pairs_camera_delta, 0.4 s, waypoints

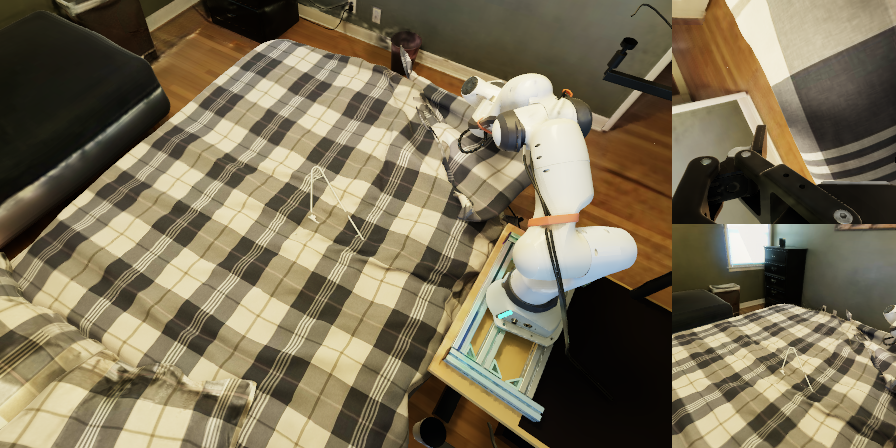R 714 -427 1479, 72 18 66, -65 52 56, 88. Camera 1203, 0 -51 -86

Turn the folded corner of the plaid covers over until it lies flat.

position x=+1 y=+5 z=+31 rotation rx=-0.5 ry=-2.7 rz=+1.0
